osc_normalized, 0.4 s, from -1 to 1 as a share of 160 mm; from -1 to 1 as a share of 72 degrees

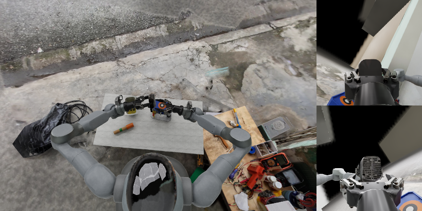R 499 35 548, 8 97 24, 87 6 -50, 96. L 512 61 580, 23 -93 28, -87 -7 49, 74. Camera 61 -6 1553, 39 2 -92, 8 -100 1

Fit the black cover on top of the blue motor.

[0.013, 0.059, 0.022, 0.000, 0.000, 0.000, -1.00, 0.000, 0.000, 0.000, 0.000, 0.000, 0.000, 0.33]
